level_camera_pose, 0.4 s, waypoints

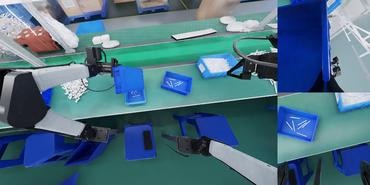R 372 251 181, 6 89 46, 99 -1 -11, 98. L -82 364 316, 99 14 -2, 10 -61 79, 4. Camera 562, -5 91 41, 100 5 0
R593563295506589546599499489098 L479591329599514498510439579004

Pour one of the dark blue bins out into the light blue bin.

L479591329598517501510439578000
